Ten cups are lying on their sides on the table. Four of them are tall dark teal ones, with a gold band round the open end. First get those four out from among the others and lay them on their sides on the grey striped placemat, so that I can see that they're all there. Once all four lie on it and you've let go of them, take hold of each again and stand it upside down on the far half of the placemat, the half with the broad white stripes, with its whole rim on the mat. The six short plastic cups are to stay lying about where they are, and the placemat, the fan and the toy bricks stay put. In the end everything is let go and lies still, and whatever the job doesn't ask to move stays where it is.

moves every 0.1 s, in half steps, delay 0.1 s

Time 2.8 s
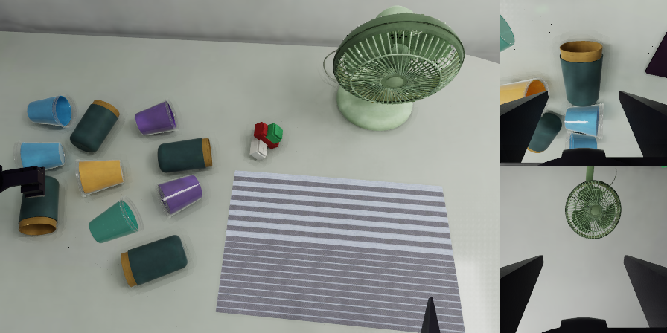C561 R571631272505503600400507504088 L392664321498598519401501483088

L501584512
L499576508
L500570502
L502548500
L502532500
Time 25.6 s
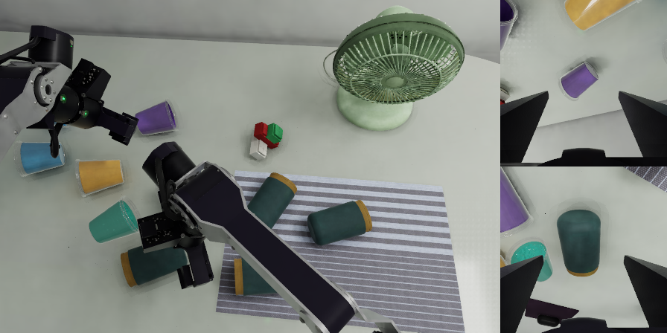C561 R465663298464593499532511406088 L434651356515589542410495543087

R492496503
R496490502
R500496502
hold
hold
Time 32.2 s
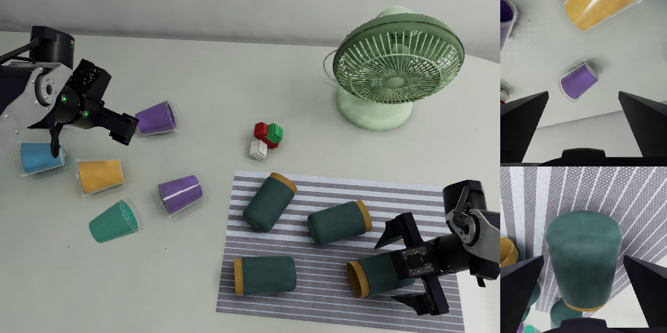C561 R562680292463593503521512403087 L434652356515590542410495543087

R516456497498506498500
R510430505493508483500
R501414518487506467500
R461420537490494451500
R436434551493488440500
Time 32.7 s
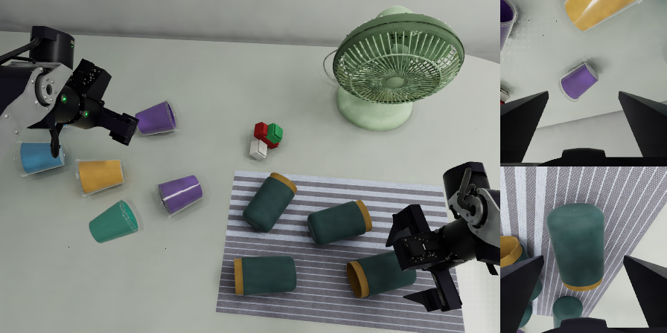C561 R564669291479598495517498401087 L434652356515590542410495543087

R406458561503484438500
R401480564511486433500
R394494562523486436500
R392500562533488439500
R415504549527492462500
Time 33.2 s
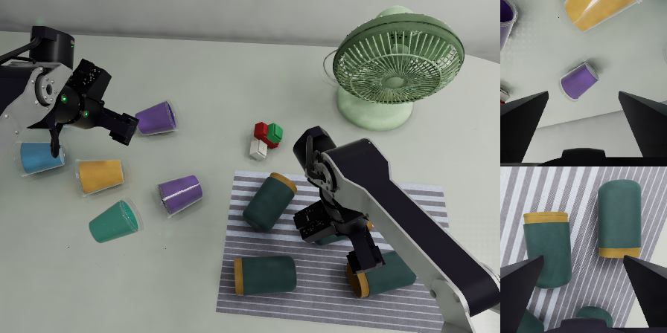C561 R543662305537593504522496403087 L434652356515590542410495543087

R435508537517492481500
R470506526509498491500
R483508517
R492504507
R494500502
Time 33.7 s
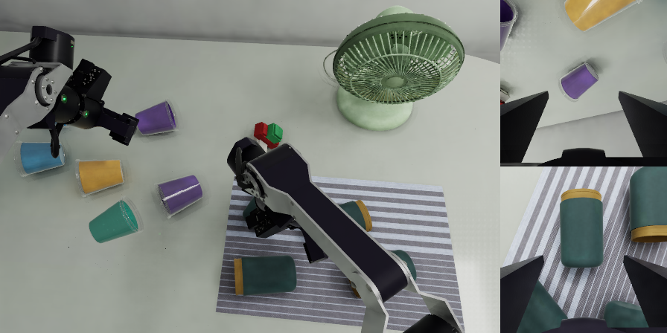C561 R532664312549586515526502404087 L434652356515590542410495543087

R496498502
R496496500
hold
hold
hold
hold
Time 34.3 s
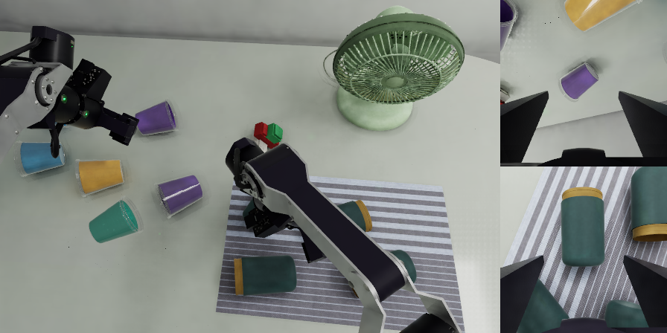C561 R532664312549586516526503404087 L434652356515590542410495543087

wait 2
R510518503500490500500
R523536508500482500500
R537556505498490498500
R547564506498504498500
R543560509498508498500
R535554507498506500500
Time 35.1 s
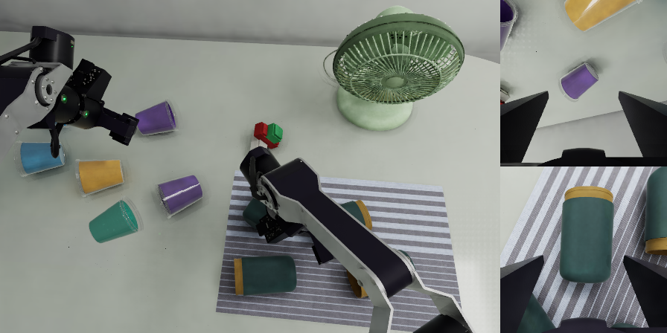C561 R537673314548585520532504405087 L434652356515590542410495543087

R522542502498504500500
R516526501
R508512501
R506506502
R504504500
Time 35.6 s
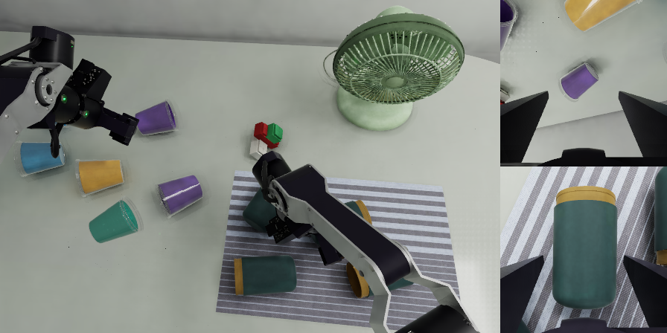C561 R540680315549585518529504404087 L434652356515590542410495543087

R504504500
R504506500
R504504500
hold
hold
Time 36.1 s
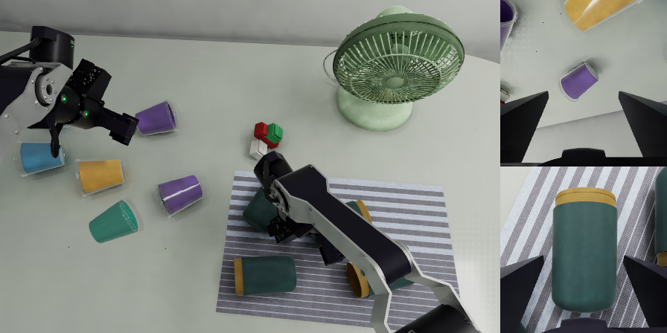C561 R541680315549585518529503404087 L434652356515590542410495543087

hold
hold
R500500500500502500460
R500498500500502500460
R500498500500500500460
R500500500500500500460
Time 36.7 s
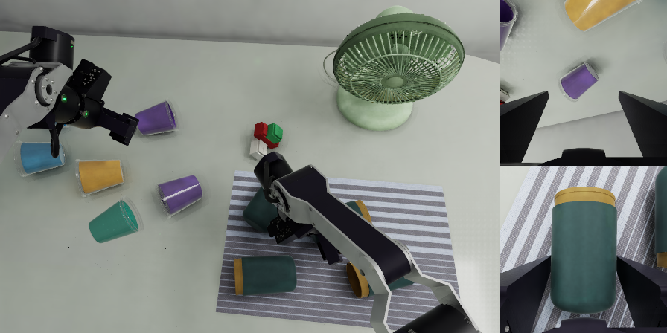C561 R541680315549585518529503404067 L434652356515590542410495543087

R500474500502506506460
R498446500503510512460
R500436502513528537490
R499432512527546560490
R511436515530554572490
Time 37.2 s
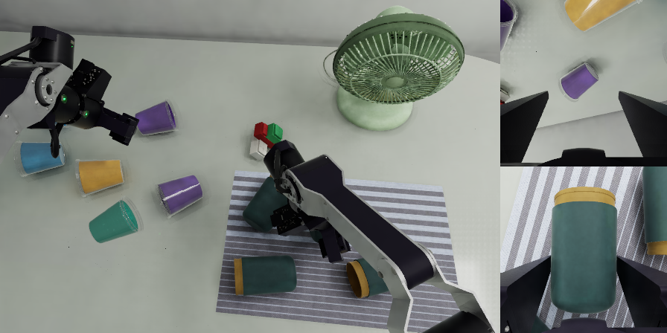C561 R540674315535592515514511402066 L434652356515590542410495543087

R517446511526554574490
R525458512526552574490
R531464516528550574490
R542480519528548574490
R544494519528544574490
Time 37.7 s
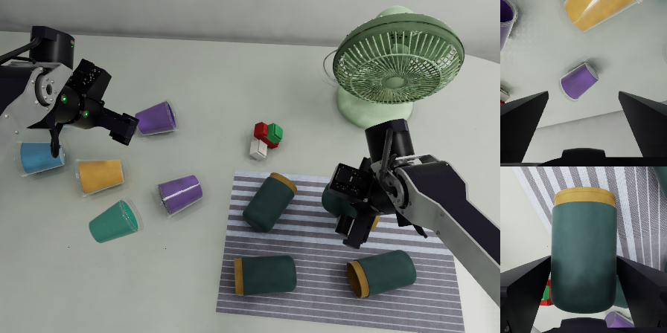C561 R544663320480592535454522414066 L434652356515590542410495543087

R548508518526534574490
R545514517528526574490
R541522515522518556490
R533532512515508539490
R514538505506502520490
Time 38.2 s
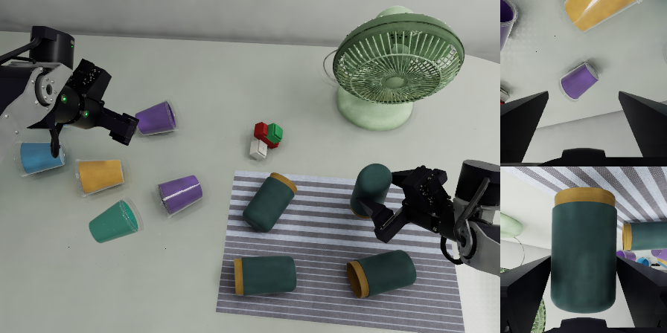C561 R555661327448559561426505433066 L434652356515590542410495543087

R504534502502500506490
R498524498
R498518500
R498508500
hold
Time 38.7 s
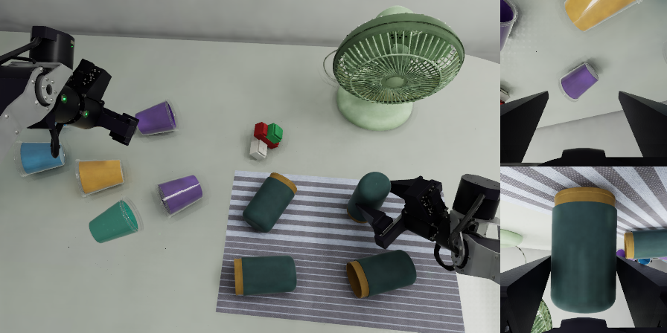C561 R556670327443553563426500433066 L434652356515590542410495543087

hold
hold
hold
R498498502502500500522
R500498502500500500522
R500500500500500500519
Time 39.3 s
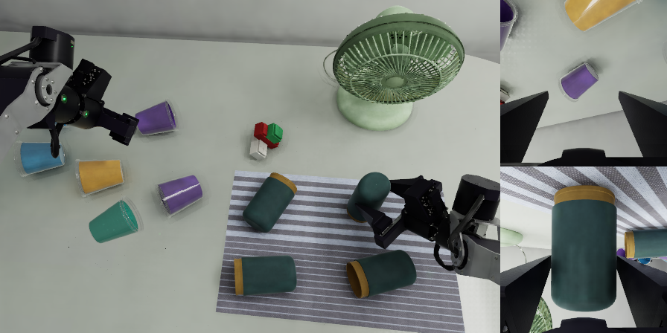C561 R556670327443552563426500433077 L434652356515590542410495543087

hold
R513486485500504500500
R528472470500508498500
R537438455498508480500
R536416447497504462500
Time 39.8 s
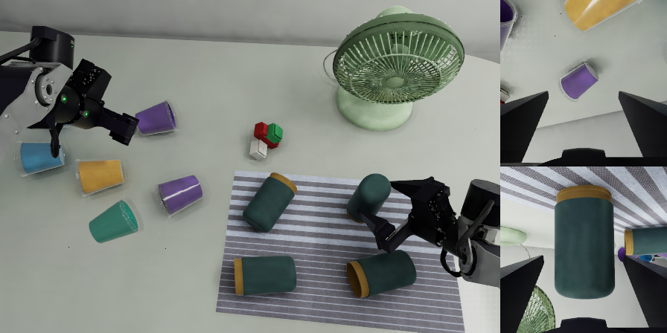C561 R559667323446555564424501435087 L434652356515590542410495543087

R508406449498490450500
R482414453496478442500
R438440471493460440500
R413460485493446438500
R400486500493436436500
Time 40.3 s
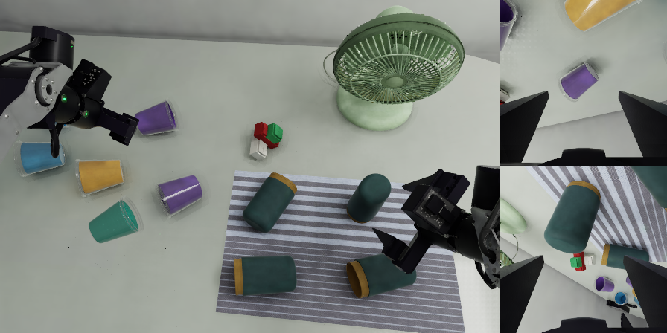C561 R556651312467578553446530422087 L434652356515590542410495543087

R400506506493434434500
R401518512493432434500
R399520512493430434500
R401520516495428434500
R399520516495428434500
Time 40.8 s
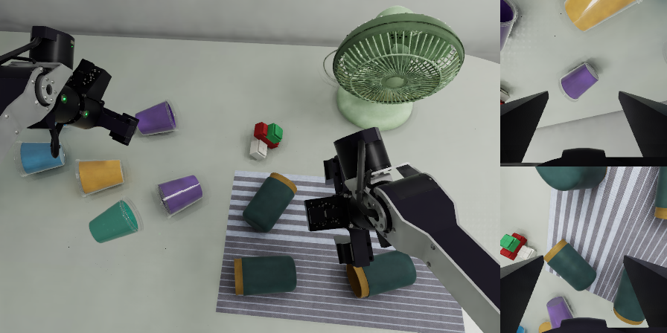C561 R532654312494594535522535409087 L434652356515590542410495543087

R401522516497430434500
R399524516497430436500
R405526515496444450500
R411528517497458464500
R441522517501476482500
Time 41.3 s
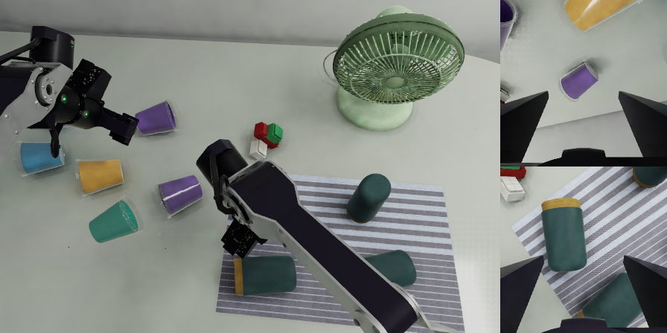C561 R509660315523590536579504438087 L434652356515590542410495543087

R465518513502490494500
R489510509
R496500506
hold
hold
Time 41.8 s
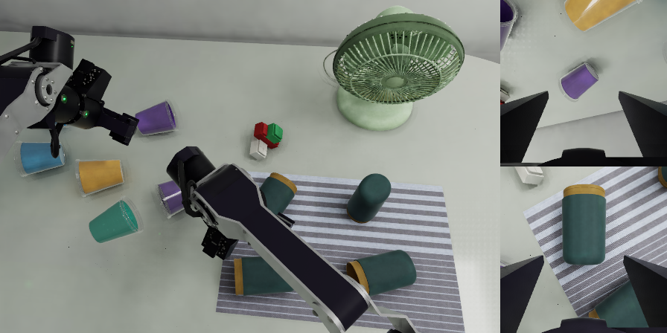C561 R503664317525589538583500444087 L434652356515590542410495543087

hold
hold
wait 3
R507518508500496500500
R511538515500490500500
R518560523500496500500
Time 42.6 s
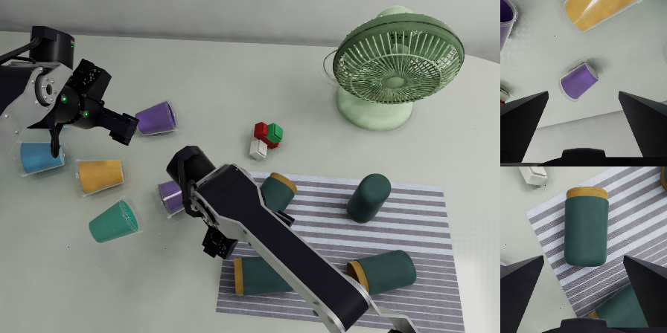C561 R502664318524589540585500447087 L434652356515590542410495543087

R526572524498504500500
R522570522498506500500
R517562519498506500500
R509542511
R507526508
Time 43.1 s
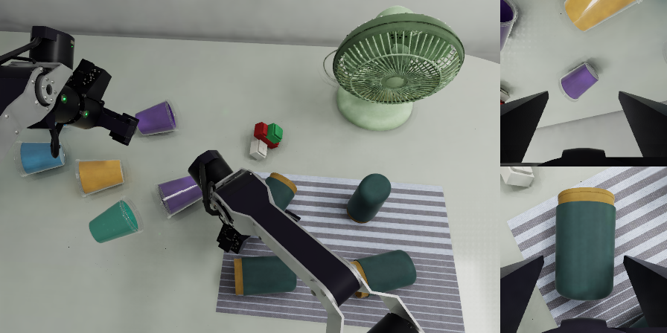C561 R507677323525588539584500446087 L434652356515590542410495543087

R502514504
R502506502
R500506500
R500504500
R500504500
R500504500
R502504500
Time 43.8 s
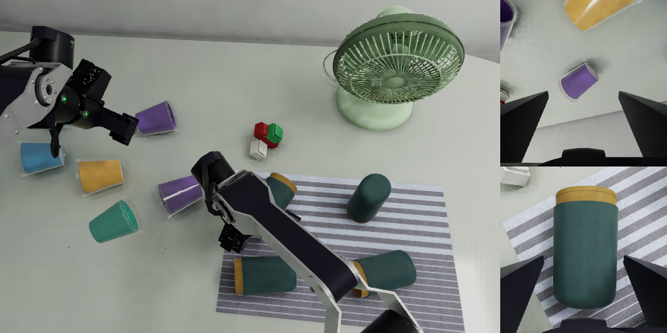C561 R507680324525588539584501445087 L434652356515590542410495543087

hold
hold
hold
hold
R500500500500502500460
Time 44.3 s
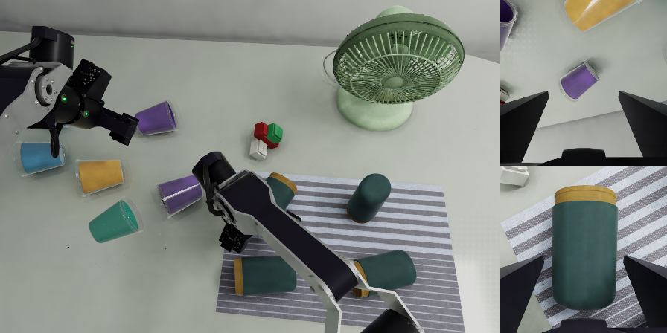C561 R507680324525589539584501445087 L434652356515590542410495543087

R500500500500502500460
R500500500500500500460
R500500500500500500460
R500478500502506504460
R498454500505510510460
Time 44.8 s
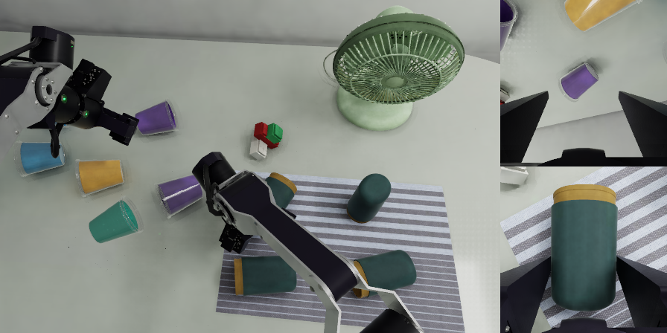C561 R508680324525589539583501445066 L434652356515590542410495543087

R498452502513532533490
R495450510524554556490
R499458512525562566490
R500470506521562569490
R498474504518560573490
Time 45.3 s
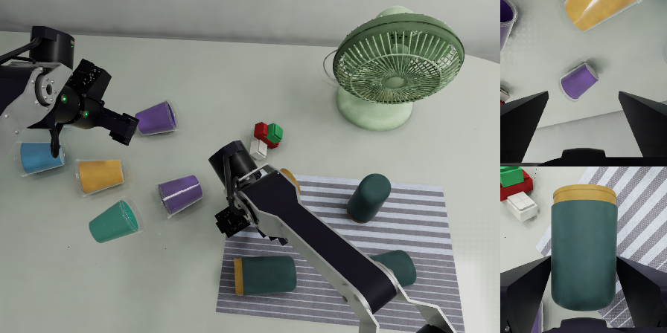C561 R506672326505589545547538420066 L434652356515590542410495543087

R496472504516558575490
R498470506512556575490
R497470508508552578490
R497470510504548582490
R497472512502546582490
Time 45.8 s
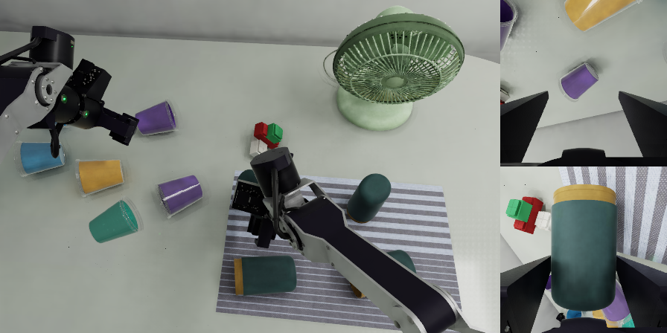C561 R503665329473576559467551420066 L434652356515590542410495543087

R497484512498540582490
R493494513496534583490
R498512506495526567490
R500524502496516550490
R502536496494508527490
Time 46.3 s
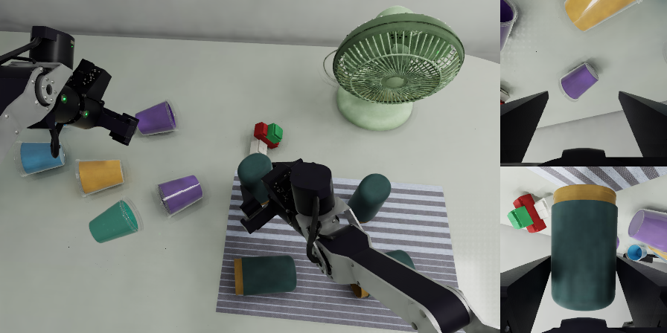C561 R502662332449550570422508438066 L434652356515590542410495543087

R504534498497504510490
R500524498
R498516500
R500506502
hold
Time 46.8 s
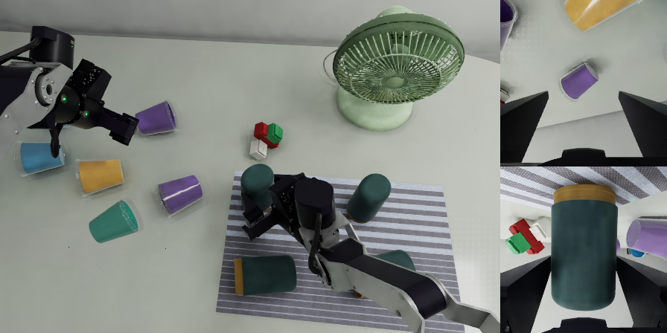C561 R502669331447547570420500440066 L434652356515590542410495543087

R498496502
R498496502
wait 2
R500498500502500500522
R500498500502500500522
R500498500500500500519
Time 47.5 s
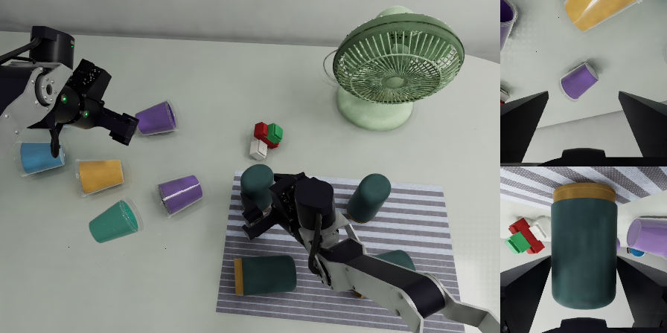C561 R502669332447546571420500440077 L434652356515590542410495543087

hold
R513488481496502502500
R527476464494504502500
R534468449465516519500
R534466443437528537500
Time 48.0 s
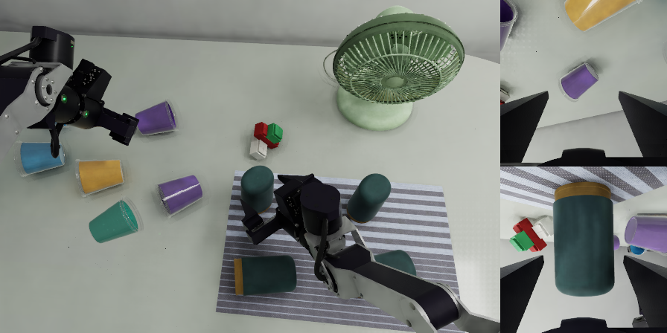C561 R505667327447549569418493443087 L434652356515590542410495543087

R532466445427536540500
R530466450425542538500
R528470450423546536500
R527466454424550534500
R527468454426554532500
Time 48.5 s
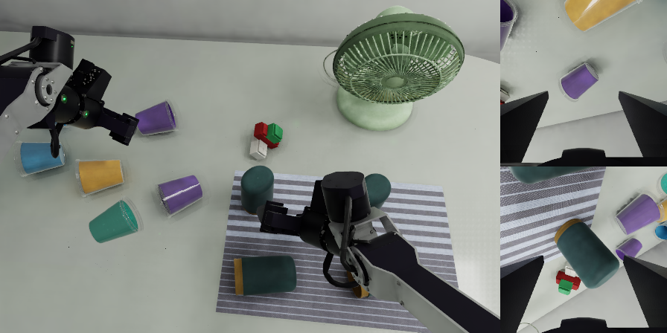C561 R512662313449572546419442501087 L434652356515590542410495543087

R525470454428556528500
R524474452428558524500
R524476452425560522500
R522486450425560518500
R520496450427562516500
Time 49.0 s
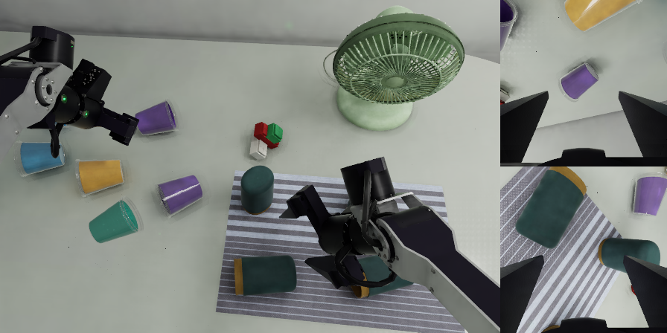C561 R519658299449584519455454577087 L434652356515590542410495543087

R509514457434554509500
R503530464442546506500
R494538478462526503500
R491542487478510500500
R491526493490504501500
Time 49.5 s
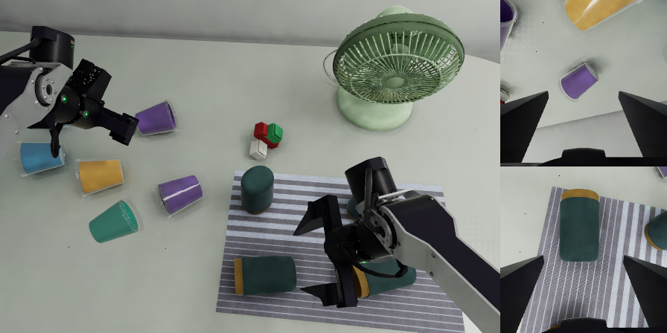C561 R520662291447585501493495600087 L434652356515590542410495543087

R496512496
hold
hold
hold
R486518497500506500500
R474534496500514500500
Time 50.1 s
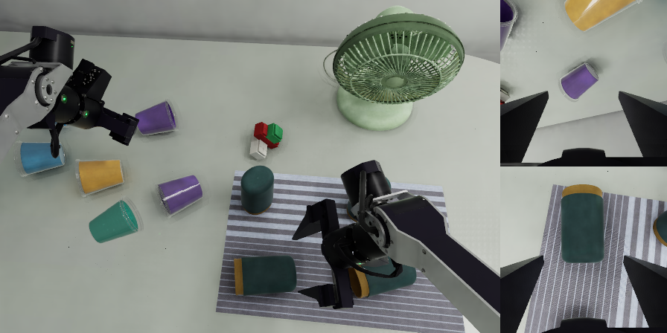C561 R519665291446584500496498600087 L434652356515590542410495543087

R465554491500504500500
R463566491500494498500
R467566492496492498500
R471556492496492498500
R482536497
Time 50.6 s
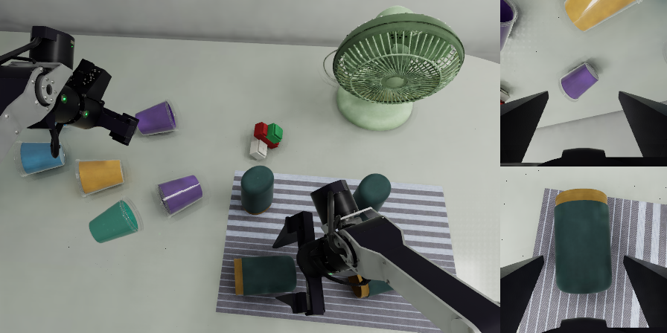C561 R511676290446584500496497600087 L434652356515590542410495543087

R488522499
R494508500
R498504500
hold
hold
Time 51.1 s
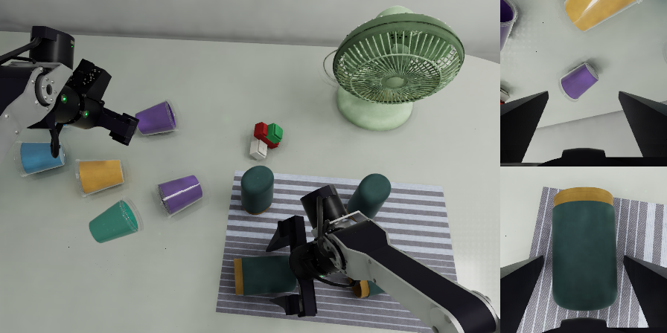C561 R508680290446584499495498600087 L434652356515590542410495543087

hold
R500502502500498500460
R500500500500498500460
R500500500500498498460
R500500500502500500460
R500476502504498498460
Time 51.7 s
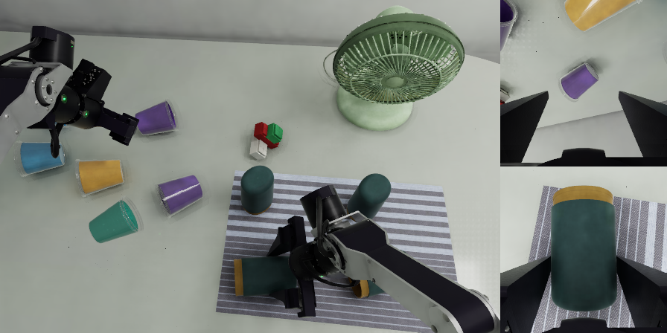C561 R509681290446584498494498600066 L434652356515590542410495543087

R500452502504496498460
R509436513529478488490
R513428535556462478490
R519438545568456469490
R524452548570454465490
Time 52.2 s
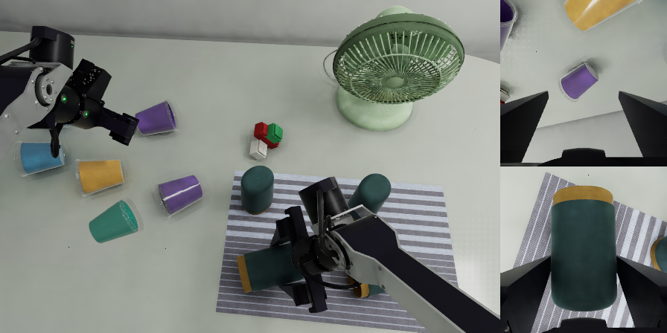C561 R512671294458590511474476594066 L434652356515590542410495543087

R530464552567454459490
R532472552563456453490
R532476554560460447490
R534478556560464445490
R536482557554470440490
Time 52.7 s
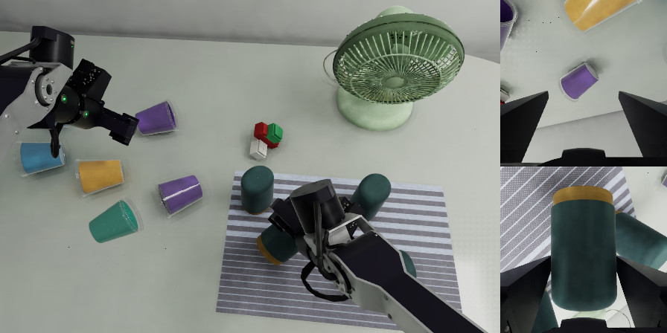C561 R520663308484585551425456550066 L434652356515590542410495543087

R540486557551476436490
R536496557545482434490
R538512555537488433490
R527530538523496454490
R516538525512502477490
